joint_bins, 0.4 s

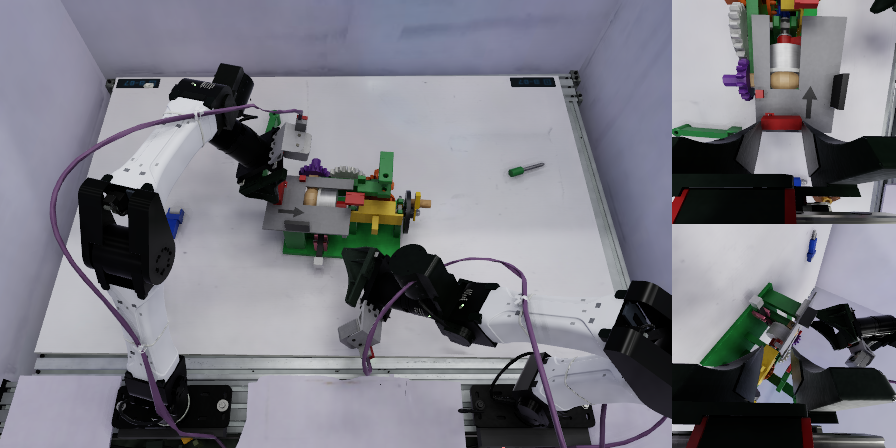R joints 57 73 26 17 -4 -102, 225 -5 129, 40 77 -50, 11 51 86, 39. L joints -15 113 102 -70 37 77, 376 132 147, -6 -61 -79, -100 8 1, 56. Camera -155 3 955, 48 2 -88, 0 -100 -2

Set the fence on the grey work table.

128 128 128 128 128 128 121 124 107 97 172 115 71 48
